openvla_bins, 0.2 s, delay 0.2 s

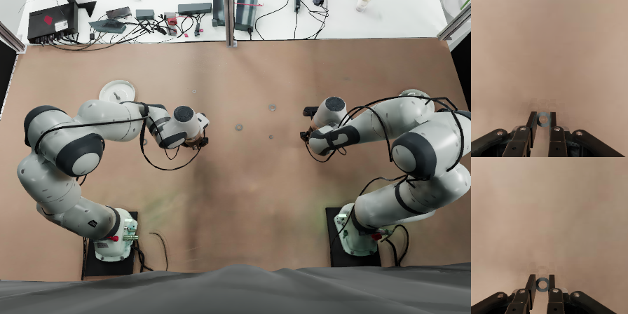R 355 -74 1351, 0 34 94, 100 -3 1, 19. L -188 -47 1352, 0 31 95, 100 -5 2, 19. Camera 1309, -1 -33 -95

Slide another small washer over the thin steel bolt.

109 126 129 130 129 128 0 109 114 130 128 128 128 0
